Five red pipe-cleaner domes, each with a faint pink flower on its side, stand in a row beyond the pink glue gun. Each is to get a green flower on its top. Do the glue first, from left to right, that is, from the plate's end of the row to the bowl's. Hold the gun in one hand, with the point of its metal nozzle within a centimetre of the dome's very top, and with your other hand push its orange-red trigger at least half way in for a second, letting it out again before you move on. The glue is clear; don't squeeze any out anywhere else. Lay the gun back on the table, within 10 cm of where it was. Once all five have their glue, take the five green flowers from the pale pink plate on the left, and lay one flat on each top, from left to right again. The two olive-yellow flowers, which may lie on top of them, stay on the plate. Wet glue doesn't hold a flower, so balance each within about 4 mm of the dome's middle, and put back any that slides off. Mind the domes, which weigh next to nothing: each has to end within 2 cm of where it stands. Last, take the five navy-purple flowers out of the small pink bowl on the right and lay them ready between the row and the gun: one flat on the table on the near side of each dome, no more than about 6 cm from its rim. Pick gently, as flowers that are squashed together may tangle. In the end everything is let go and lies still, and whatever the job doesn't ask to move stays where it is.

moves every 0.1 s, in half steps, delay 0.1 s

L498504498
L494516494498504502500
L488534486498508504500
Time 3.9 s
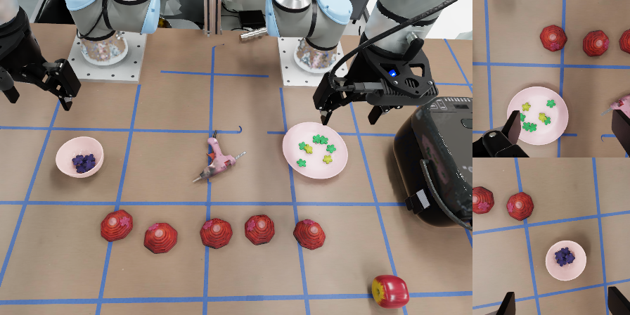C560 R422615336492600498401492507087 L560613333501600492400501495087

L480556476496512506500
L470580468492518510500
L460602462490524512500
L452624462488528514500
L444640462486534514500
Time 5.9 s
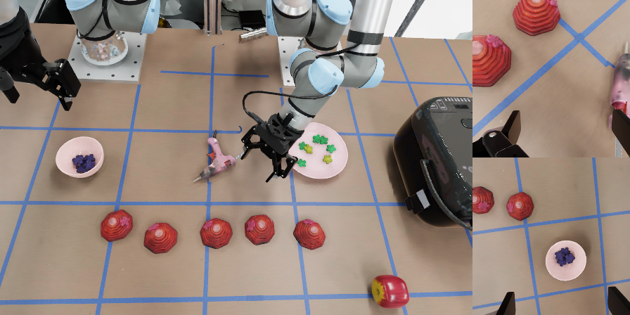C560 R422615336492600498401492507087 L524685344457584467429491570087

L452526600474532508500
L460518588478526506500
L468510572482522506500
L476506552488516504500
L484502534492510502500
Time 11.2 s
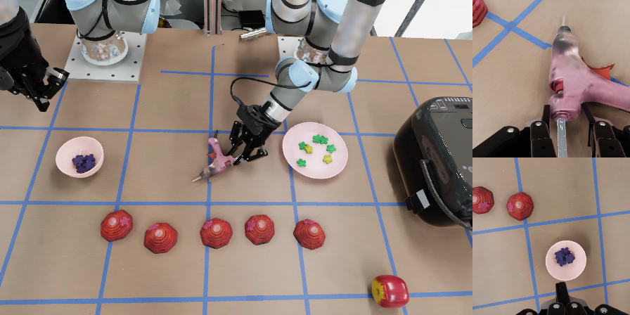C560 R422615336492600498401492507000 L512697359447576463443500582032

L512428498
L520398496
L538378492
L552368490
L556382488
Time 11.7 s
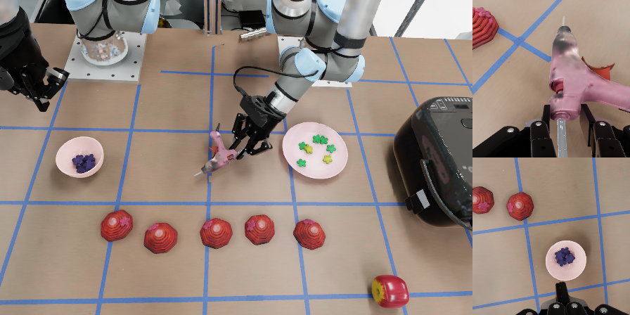C560 R422615336492600498401492507000 L514686359447577463443500582032

L556398488
L542430490
L528456494
L516476496
L508488498
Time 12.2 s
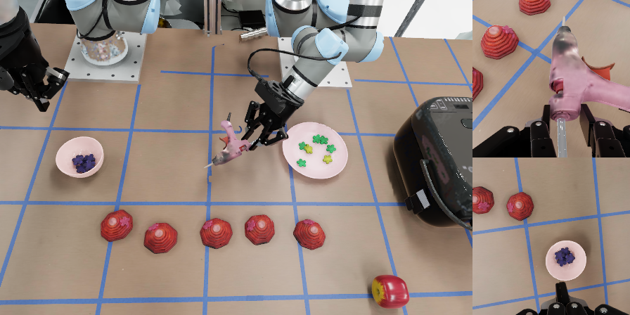C560 R422615336492600498401492507000 L521673357447577463443500582032

L504494498
L502498498
hold
hold
hold
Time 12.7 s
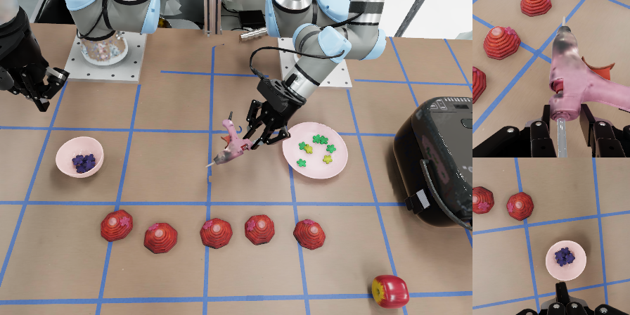C560 R422615336492600498401492507000 L521671357447576463443500582032

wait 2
L506502492500502498490
L520504470500504494490
L544506438500508488490
L574512402502514480490
L608514370502520474490
L640516344504526468490
L670516330506532464490
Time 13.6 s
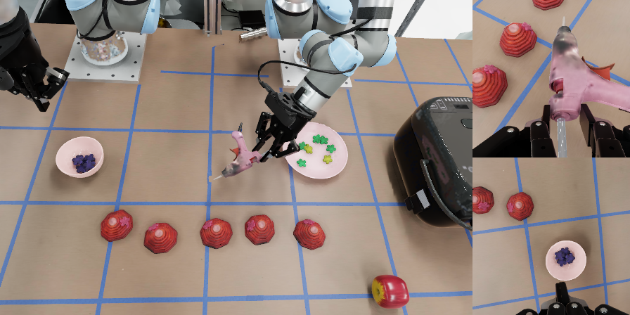C560 R422615336492600498401492507000 L529673346451580466448504585032

L696514328508538464490
L658510370508530472490
L672508378510534474490
L682506388512538478490
L700502394514542478490
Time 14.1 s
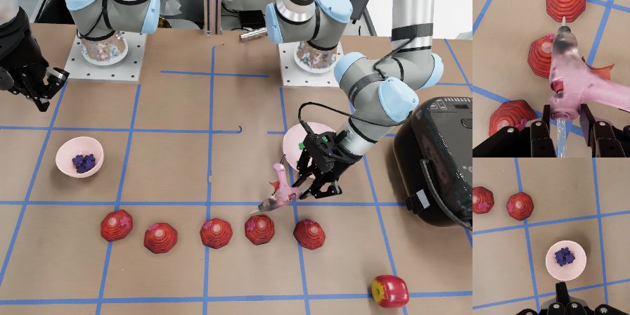C560 R422615336492600498401492507000 L555675323460589477464508593032

L710498404514546482490
L704496422514546486490
L686494440514542490490
L656492458512536492490
L616494474510526496490
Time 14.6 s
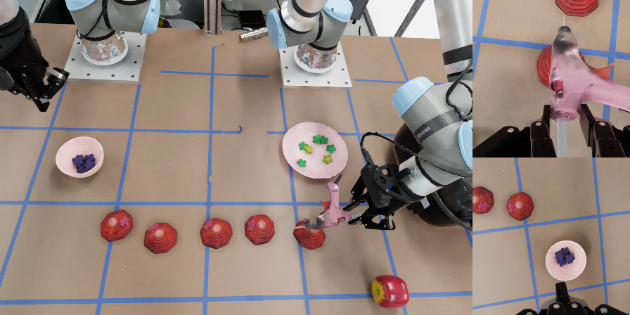C560 R422615336492600498401492507000 L584674309465593491486504599032

L576496486506516498490
L544498494504510498490
L522498498
L510500500
L504500500
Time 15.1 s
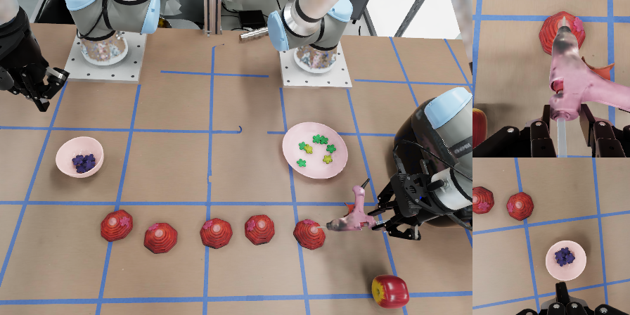C560 R422615336492600498401492507000 L596674306466594498495501600032

hold
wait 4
R510504490498500498500
R542516460494500492500
R594536416490500484500
R658560368484502474500
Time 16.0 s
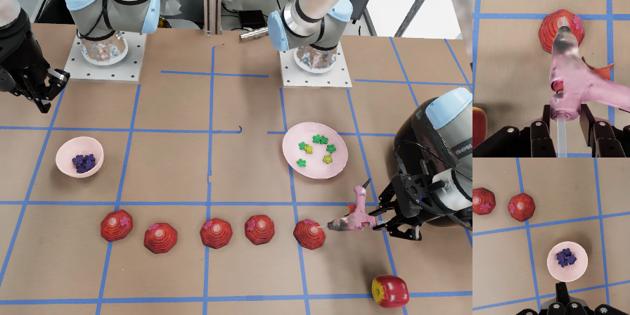C560 R425616334494600497400494508000 L596674306466594498496500600032

R730588328480502462500
R700576358484500468500
R756596348484500458500
R696572392488498468500
R764598386488498458500
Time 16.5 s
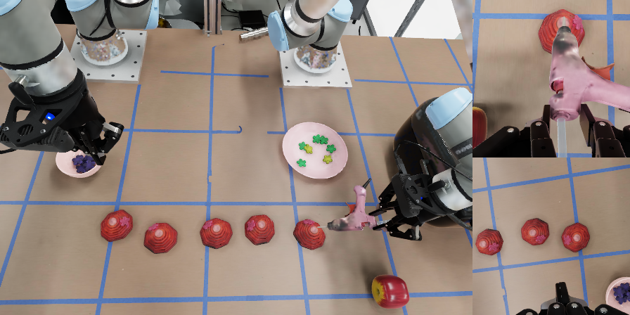C560 R452627313509599489401510508000 L596674306466594498496500600032

R706576418492498468500
R782604418494496456500
R722582444496496466500
R794612454498492454500
R730588472498494464500
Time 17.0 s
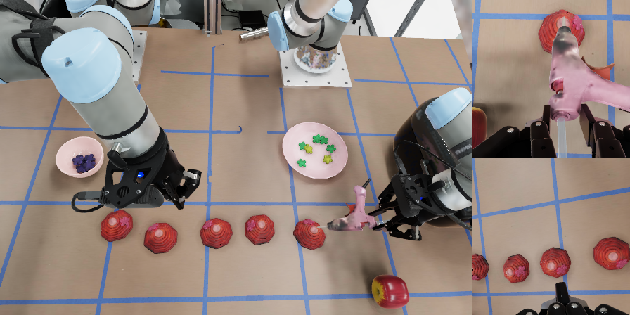C560 R488640300529594484405530506000 L596674306466594498496501600032

R796616494502490454500
R728590502502492466500
R782614530508488458500
R714588532506490468500
R754610562510488460500
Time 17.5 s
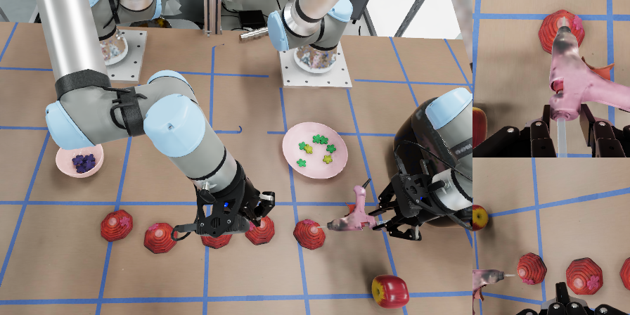C560 R528655298548587487413549502000 L596674306466594498496501600032

R692584554508490470500
R718600580512486466500
R720606600514484466500
R674584584512488472500
R658580590512488474500
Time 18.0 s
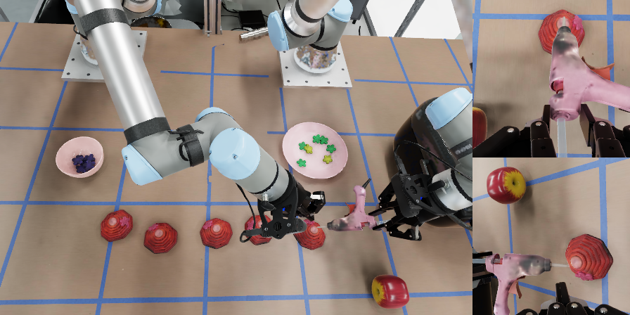C560 R561670308564577495423564499000 L596674306466594498496501600032

R618562574510490482500
R580544554506494488500
R550528534504496492500
R526516518
R514508508
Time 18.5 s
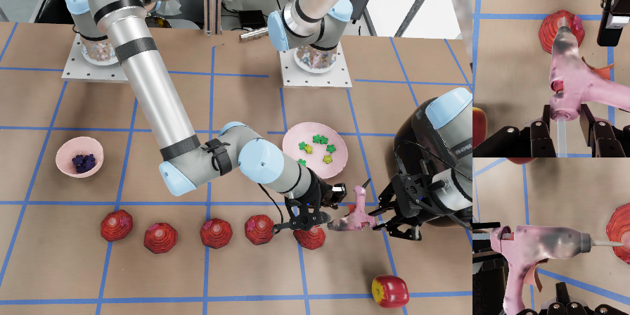C560 R577678318571571501429571499000 L596674306466594498496501600032

R506504504
R504502502
hold
hold
hold
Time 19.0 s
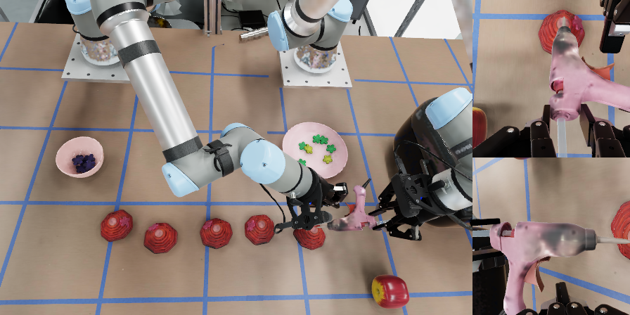C560 R579679319571570501430571499000 L596674306466594498496501600032

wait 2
R502506498 L500504500
R504514498 L500510500
R506518498500498502500 L500512500500498500490
R506520498 L500516502
R508520498 L500520502
R506522498 L500520502
R506520498 L500518502500498502490
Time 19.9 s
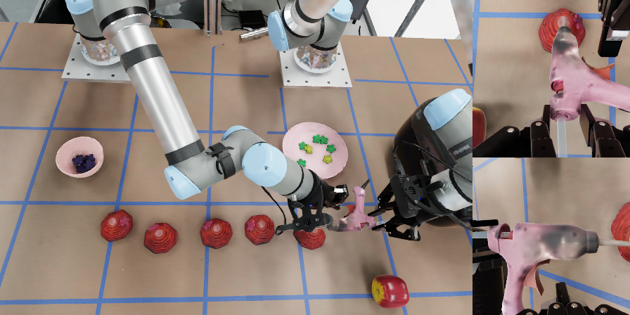C560 R580681318571570502430571499000 L596675306466594498495501600032

R508514498 L500514502
R510506500 L500510500
R512502500 L500506500
R512498500 L500506500
R512498500 L500504500
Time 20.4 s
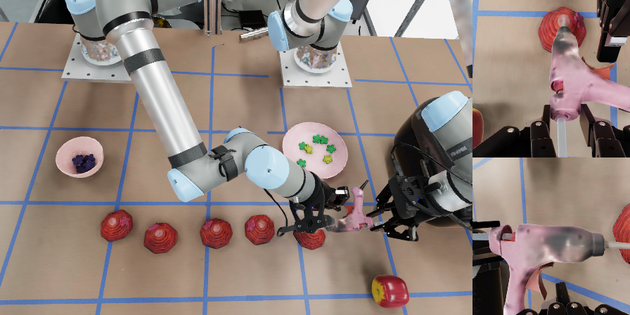C560 R581683318571571502429571498000 L596677306466594497495501600032

R510498500
R508498500
R508498500
R508498500
R508498500
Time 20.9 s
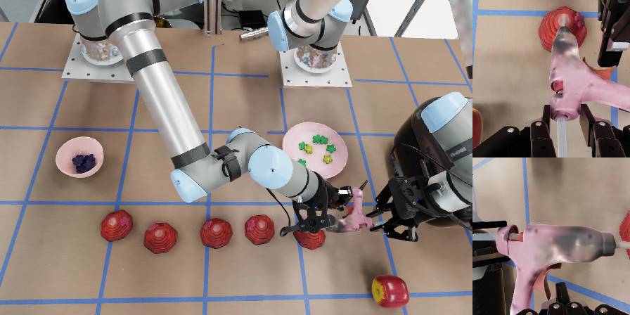C560 R583683318571571502429571499000 L596677306466594497494501600032

R506498502
R506498502
R506498502
R508498502
R508498500
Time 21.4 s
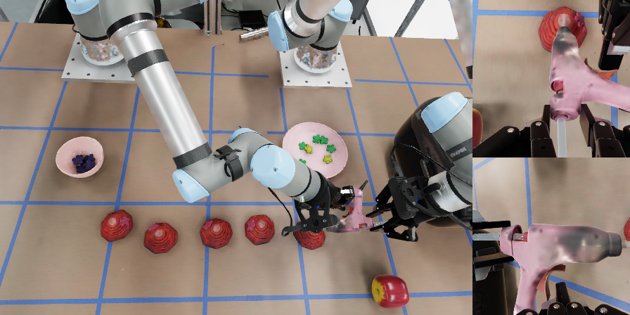C560 R584682318571571502429571499000 L596677306466594497494501600032

R508498500
R508498500
R506498500
R504500500
hold
